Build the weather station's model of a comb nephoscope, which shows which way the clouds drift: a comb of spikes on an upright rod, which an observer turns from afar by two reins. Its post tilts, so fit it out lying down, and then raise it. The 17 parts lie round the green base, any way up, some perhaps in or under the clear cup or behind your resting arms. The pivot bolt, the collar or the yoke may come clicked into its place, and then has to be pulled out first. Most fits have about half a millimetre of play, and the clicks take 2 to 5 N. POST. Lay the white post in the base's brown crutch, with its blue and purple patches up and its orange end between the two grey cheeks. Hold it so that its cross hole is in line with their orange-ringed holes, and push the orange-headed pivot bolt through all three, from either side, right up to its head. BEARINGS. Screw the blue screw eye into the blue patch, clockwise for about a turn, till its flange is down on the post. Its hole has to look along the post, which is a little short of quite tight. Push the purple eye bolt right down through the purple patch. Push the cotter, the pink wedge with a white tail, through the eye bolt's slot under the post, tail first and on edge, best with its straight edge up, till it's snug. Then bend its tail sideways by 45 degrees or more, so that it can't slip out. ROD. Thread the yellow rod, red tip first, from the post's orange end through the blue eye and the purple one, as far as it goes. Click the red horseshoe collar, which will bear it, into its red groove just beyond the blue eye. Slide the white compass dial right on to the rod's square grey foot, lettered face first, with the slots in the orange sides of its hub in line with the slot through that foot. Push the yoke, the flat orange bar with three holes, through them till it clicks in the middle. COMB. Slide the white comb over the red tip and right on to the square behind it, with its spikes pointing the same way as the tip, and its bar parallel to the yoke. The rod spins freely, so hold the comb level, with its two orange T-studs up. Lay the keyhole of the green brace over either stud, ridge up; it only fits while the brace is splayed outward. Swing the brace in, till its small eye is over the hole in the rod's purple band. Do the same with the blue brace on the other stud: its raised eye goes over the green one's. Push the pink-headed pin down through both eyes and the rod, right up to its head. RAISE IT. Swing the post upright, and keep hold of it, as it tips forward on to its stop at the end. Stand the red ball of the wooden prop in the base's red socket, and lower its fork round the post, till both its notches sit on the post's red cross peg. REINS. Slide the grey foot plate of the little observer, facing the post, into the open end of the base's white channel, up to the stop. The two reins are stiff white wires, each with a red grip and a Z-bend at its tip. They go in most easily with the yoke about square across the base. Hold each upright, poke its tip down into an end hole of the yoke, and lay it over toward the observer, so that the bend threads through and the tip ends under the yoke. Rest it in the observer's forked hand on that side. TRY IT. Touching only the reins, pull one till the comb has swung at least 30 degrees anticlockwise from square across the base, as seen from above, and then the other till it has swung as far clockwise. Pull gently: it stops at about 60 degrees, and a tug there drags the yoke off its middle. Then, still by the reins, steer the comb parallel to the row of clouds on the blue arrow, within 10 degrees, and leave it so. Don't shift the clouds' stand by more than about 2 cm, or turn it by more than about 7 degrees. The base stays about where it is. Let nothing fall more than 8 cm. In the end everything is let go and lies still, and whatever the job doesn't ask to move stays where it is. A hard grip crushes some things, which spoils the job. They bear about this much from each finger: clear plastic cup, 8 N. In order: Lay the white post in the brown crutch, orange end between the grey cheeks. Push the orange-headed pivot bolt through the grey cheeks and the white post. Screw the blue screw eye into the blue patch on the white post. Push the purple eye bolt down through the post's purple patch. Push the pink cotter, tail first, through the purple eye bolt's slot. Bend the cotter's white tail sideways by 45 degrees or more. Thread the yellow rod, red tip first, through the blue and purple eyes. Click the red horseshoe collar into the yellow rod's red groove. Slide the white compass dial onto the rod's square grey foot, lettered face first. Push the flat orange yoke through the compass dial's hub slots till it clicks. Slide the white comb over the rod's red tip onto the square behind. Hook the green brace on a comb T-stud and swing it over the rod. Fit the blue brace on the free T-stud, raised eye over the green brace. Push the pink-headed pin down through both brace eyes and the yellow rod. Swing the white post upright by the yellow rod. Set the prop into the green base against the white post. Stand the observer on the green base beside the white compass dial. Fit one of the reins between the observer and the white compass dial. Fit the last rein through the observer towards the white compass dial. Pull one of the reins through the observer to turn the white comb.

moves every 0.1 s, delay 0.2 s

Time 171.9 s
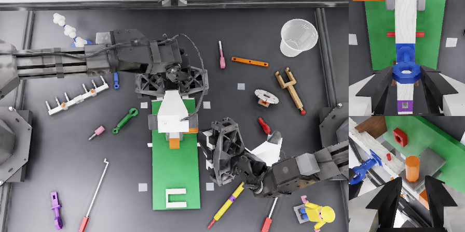C573 R510680291451562562503572430024 L496672315503600499400503497029

L502499499500500499490
L502498499500500499494
L501498499
hold
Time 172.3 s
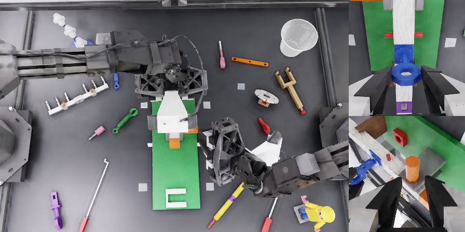C573 R510680291451562562503572430024 L496673315502600499400502497030

L501498500
L501499499500500500508
L501499500500500500508
L501499500500500499505
L502499500
L502499500
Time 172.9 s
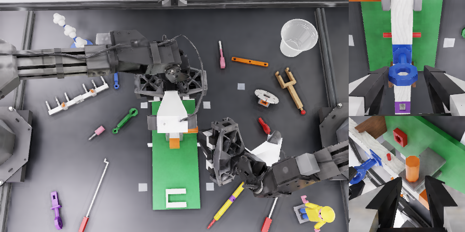C573 R510680291451562562503572430024 L495673315501600499400501497037

hold
L501493500
L500487500
L500479500
L501472500
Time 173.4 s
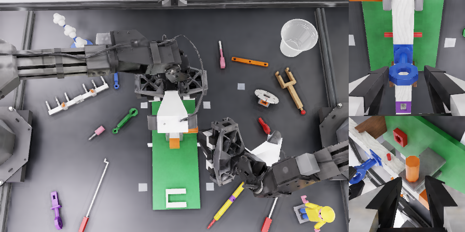C573 R510680291451562562503572430024 L495673315502600499400502497037

L502476500
L502483500
L501490500
L501492500
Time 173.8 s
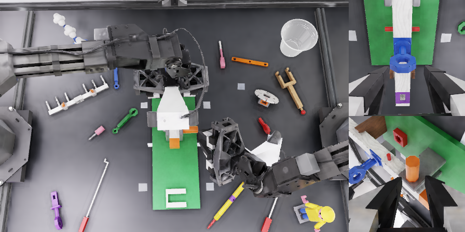C573 R510680291451562562503572430024 L495668315501600499400501497037

L501492500
L501492500
L501493500
L501496500
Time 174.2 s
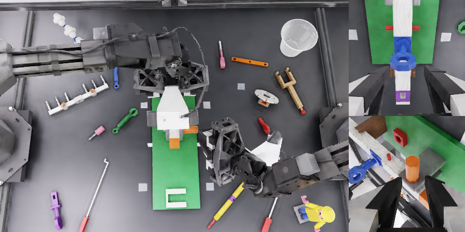C573 R510680291451562562503572430024 L495667315501600499400501497037

hold
hold
hold
L490497489501499501484
